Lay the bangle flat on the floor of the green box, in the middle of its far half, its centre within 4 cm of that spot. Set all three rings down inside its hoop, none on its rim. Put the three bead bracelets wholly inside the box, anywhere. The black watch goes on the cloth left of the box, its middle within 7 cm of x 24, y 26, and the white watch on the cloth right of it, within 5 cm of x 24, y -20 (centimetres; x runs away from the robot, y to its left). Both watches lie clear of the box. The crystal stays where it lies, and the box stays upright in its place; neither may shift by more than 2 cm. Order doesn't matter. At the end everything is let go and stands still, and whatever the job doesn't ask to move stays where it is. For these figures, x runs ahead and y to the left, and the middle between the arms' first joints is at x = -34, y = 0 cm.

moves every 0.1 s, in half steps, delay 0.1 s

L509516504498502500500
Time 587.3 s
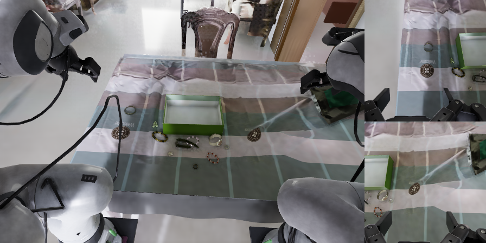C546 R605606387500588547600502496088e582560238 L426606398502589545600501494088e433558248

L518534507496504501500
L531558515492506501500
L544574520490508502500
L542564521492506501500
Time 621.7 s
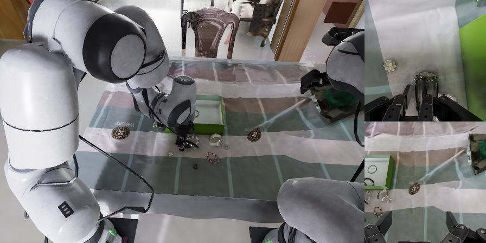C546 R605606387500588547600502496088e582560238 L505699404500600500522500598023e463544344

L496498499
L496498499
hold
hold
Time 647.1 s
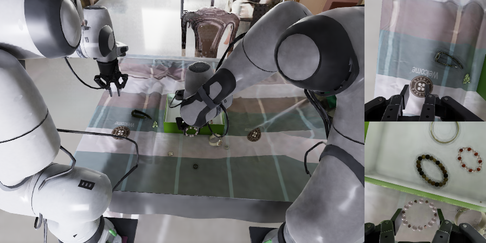C546 R515685417498599510597499524059e567543338 L431658444499600499599501511030e435536338

R500400500496442501490
R489410516496442501490
R475434539496442501490
R466456555496444503490
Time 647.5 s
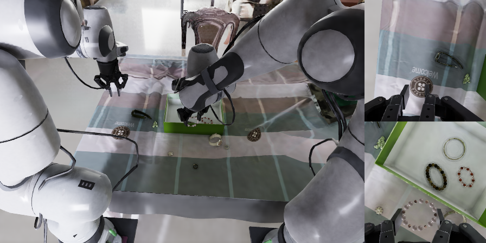C546 R515671419497599509587498550059e571539332 L431658444499600499599501511030e435536338

R459480567494444503490
R453500574493446503490
R450522579493444503490
R448538581493444503490
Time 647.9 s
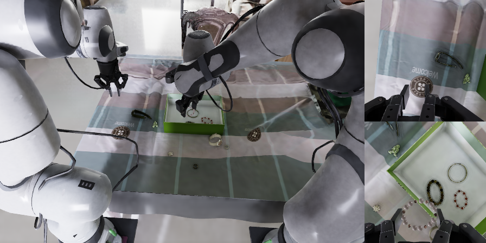C546 R511667428495600509570497571059e570541336 L431658444499600499599501511030e435536338

R451556574493442503490
R456568569494442503490
R462578558494442503490
R469584551496440503490
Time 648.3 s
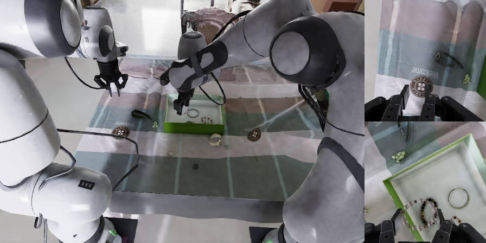C546 R505675437493600505548499588059e567549348 L431658444499600499599501511030e435536338

R472584544496442503490
R473576540497446505490
R474558535497458505490
R475546531499466506490
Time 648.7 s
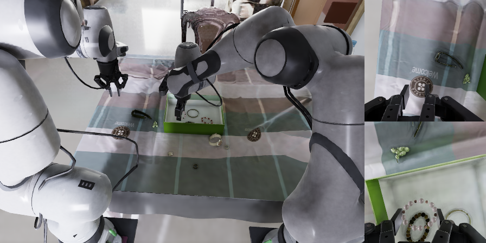C546 R503688442494600502523500597059e565559358 L431658444499600499599501511030e435536338

R478536526499472506490
R480528522499476506490
R481522520499480506490
R485518517499482506490
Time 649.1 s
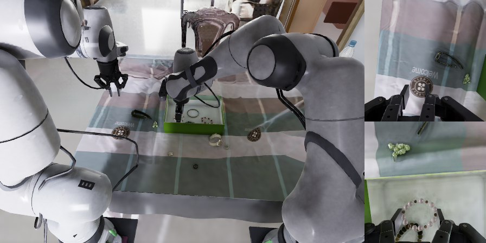C546 R501695445494600500511500599059e564565363 L431658444499600499599501511030e435536338

R485514517499484506490
R486512515499488506490
R488510512499492506490
R490508510499494506490
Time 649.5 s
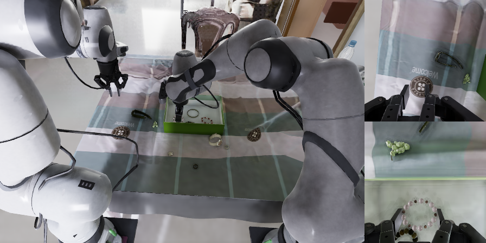C546 R501698446494600500506500600059e564568365 L431658444499600499599501511030e435536338

R489506508499496506490
R489502508499496506490
R489500508501496506490
R489496508501496506490
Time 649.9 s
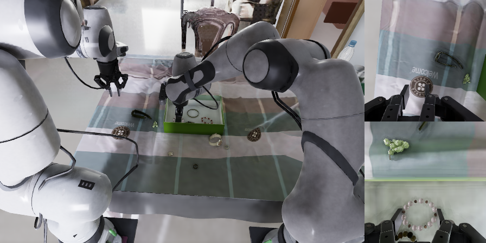C546 R501700446494600499505501600059e563569366 L431658444499600499599501511030e435536338

R489496508501496506490
R489496508501496506490
R489496508501496506490
R491496508501496506490
R495498505
R497498505
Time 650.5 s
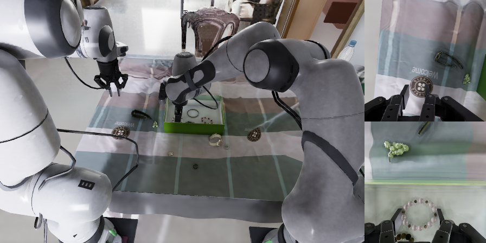C546 R500700446492600500504500600059e564569366 L431658444499600499599501511030e435536338

hold
hold
hold
hold
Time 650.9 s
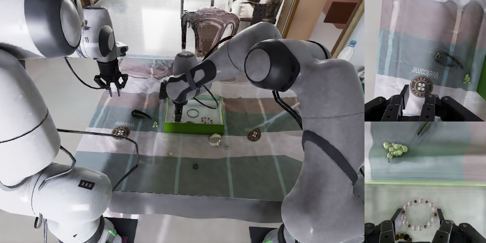C546 R499699447491600500503500600059e565569366 L431658444499600499599501511030e435536338

hold
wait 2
R502500498500500500515
R502500498500500500515
R502478500500502500515
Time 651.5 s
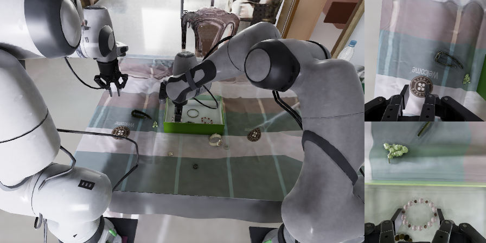C546 R499699447491600500503500600062e565569366 L431658444499600499599501511030e435536338

R502458500500502500510
R502428498498518498500
R505404493496534499500
R510390478493548497500
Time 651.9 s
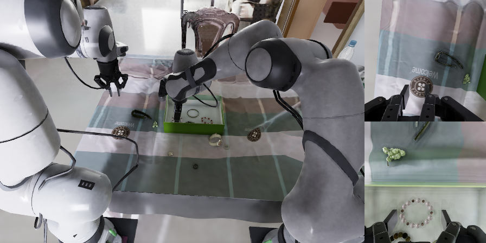C546 R499695449490600501506499600074e565568365 L431658444499600499599501511030e435536338

R515388463493556495500
R522406433493558495500
R532426409493558493500
R541454391493558493500
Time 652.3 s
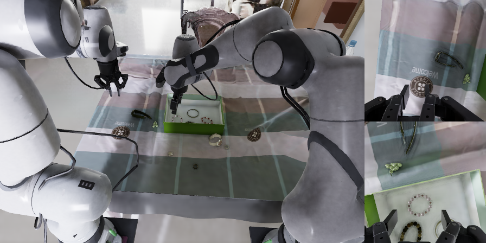C546 R498681447490599502530501595074e566560359 L431658444500600499599501511030e435536338

R547472383495558493500
R549484383495558493500
R550488385497558494500
R550492387497558494500
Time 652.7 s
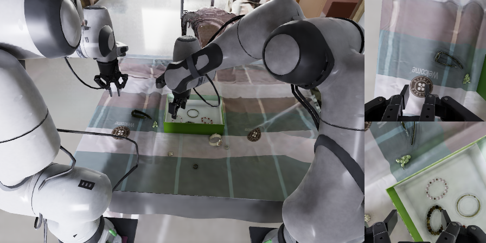C546 R501678434493600501554503584074e566551351 L431658444500600499599501511030e435536338

R549492389499558496500
R549496391499558496500
R549500391499558496500
R547506392499560496500
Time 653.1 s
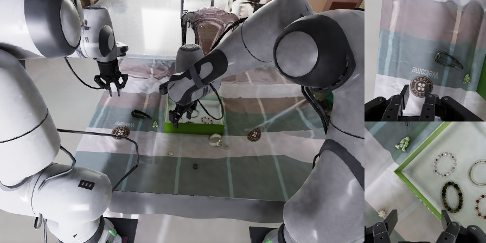C546 R505679422495600501572503570074e567546343 L431658444500600499599501511030e435536338

R547510394499560496500
R545512394500560498500
R546514396500560498500
R546516396500560498500
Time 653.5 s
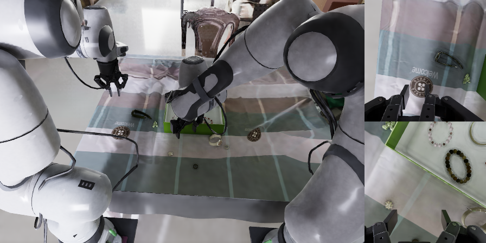C546 R510683407497600501589502545074e568541336 L431658444500600499599501511030e435536338

R546516398500560498500
R543516403500556498500
R539512413500552498500
R535508426500544498500
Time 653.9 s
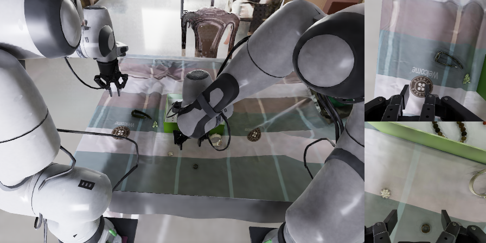C546 R514687394498600500598501521074e568539331 L431658444500600499599501511030e435536338

R529500448500532498500
R527502458500526500500
R524504465500524500500
R522506467500522500500
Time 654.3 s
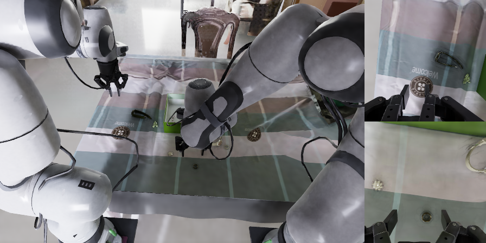C546 R516690387499600500600501508074e568538328 L431658444500600499599501511030e435536338

R520506468500518498500
R519504470502516498500
R517504472502516500500
R517506472502516500500
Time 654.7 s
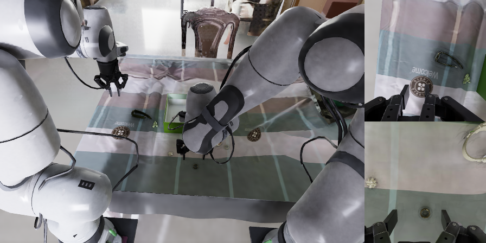C546 R517692384499600500600501501074e568538328 L431658444500600499599501511030e435536338

R520506474500516498500
R518502478500512498500
R515500485502510498500
R514498489502508500500
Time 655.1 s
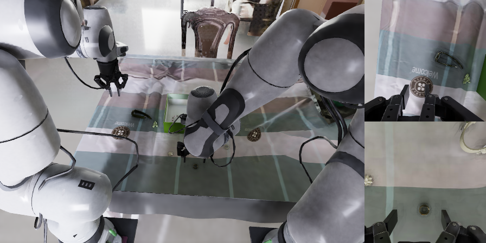C546 R518693382499600500600501498074e568538328 L431658444500600499599501511030e435536338

R514496489502508498500
R514496489502506498500
R514496489500506498500
R513496492
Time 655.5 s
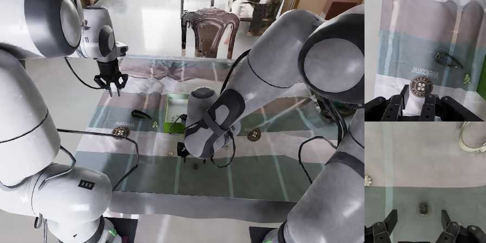C546 R518693382499600500600501496074e568538327 L431658444500600499599501511030e435536338

R509494494
R506494497
R502494498
hold
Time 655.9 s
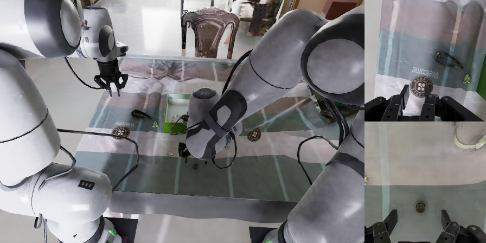C546 R519693381500600500600500494074e568537326 L431658444500600499599501511030e435536338

hold
hold
hold
hold
R500514498500500500465
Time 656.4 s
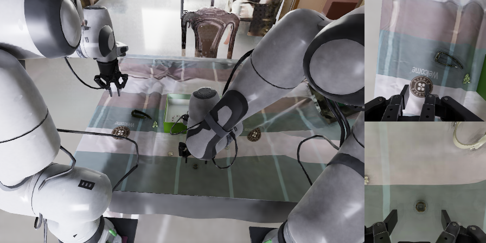C546 R519692381500600500600500494074e568537326 L431658444500600499599501511030e435536338

R500524498500500500465
R500530500500500500468
R498534502500500500478
R497530505500500500487
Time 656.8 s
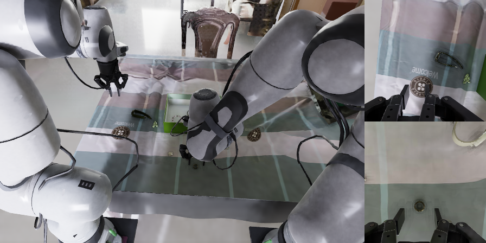C546 R520694380500600500600500494048e568537326 L431658444500600499599501511030e435536338

R495530505
R493528507
R491526508
R492526510
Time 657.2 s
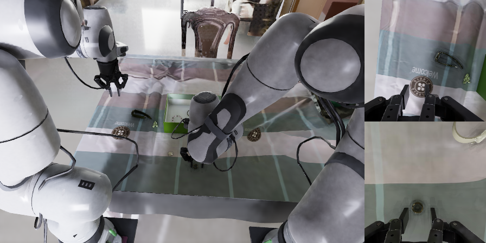C546 R521696379500600499600500494040e567538328 L431658444500600499599501511030e435536338

R492522510
R490520510
R490518510
R490518512
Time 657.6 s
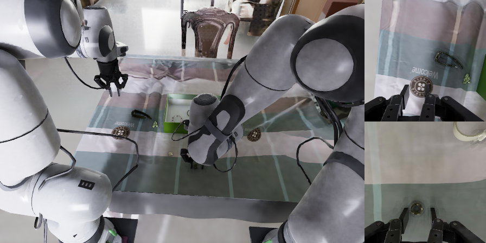C546 R521698379500600499600499494040e566539330 L431658444500600499599501511030e435536338

R490516512
R490514512
R490514512
R488512512
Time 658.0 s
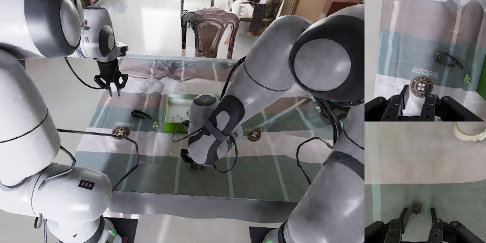C546 R521698379500600499600500494040e566539330 L431658444500600499599501511030e435536338

R490512510
R493510507
R497506505
hold
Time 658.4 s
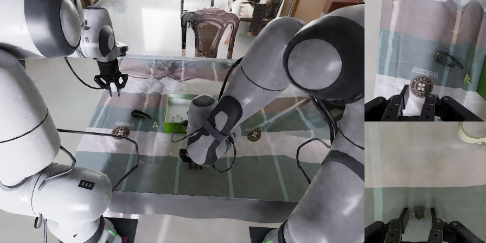C546 R519700380500600500600500494040e565540332 L431658444500600499599501511030e435536338

hold
hold
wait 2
R500500500500500500460
R500500500500500500460
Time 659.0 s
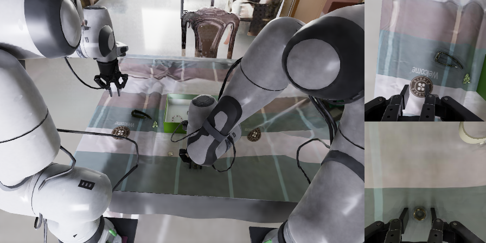C546 R519700381500600500600500494040e565540332 L431658444500600499599501511030e435536338

R502500500500500500463
R504502497500500500472
R502484502500500500481
R502464510500500500481
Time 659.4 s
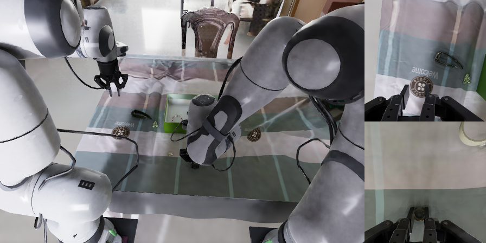C546 R519700381500600500600500494019e565540332 L431658444500600499599501511030e435536338

R504442534498500500481
R508422551
R512410567
R513408571
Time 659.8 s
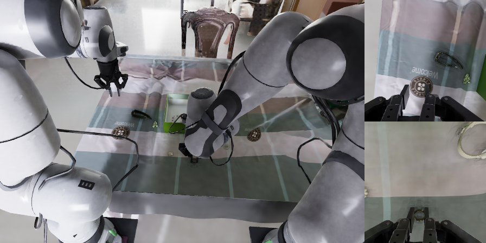C546 R518694387500600501600500493019e566539331 L431658444500600499599501511030e435536338

R513414569
R512420567
R513432569496496499490
R511440571494496499490
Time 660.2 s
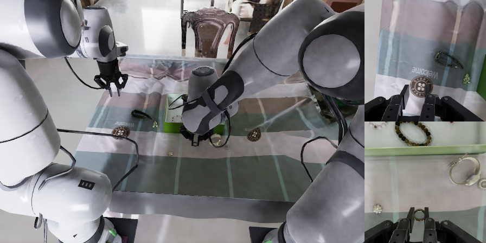C546 R519684400500600502600500493019e569538329 L431658444500600499599501511030e435536338

R510452575494496501490
R508464578494496501490
R507480580494496501490
R505492582492496501490
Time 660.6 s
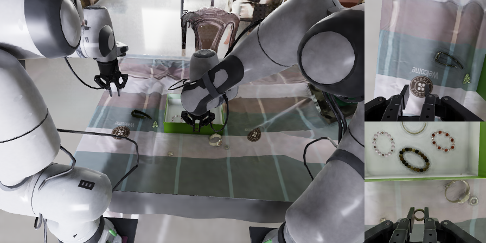C546 R521676413500600503600500492019e570539331 L431658444500600499599501511030e435536338

R503500583492496501490
R502502585492496501490
R500506587492494501490
R500510587492494501490
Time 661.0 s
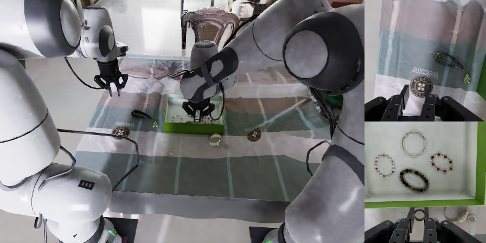C546 R522676424501600503600500492019e569542338 L431658444500600499599501511030e435536338

R500516587492494501490
R500524587492494501490
R498534586494496501490
R498540586494496501490
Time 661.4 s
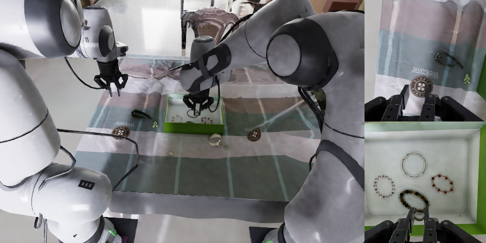C546 R522680439501600502600499492019e567549348 L431658444500600499599501511030e435536338

R497530560494494501490
R498532557494494501490
R498530557494494501490
R499522549494494503490
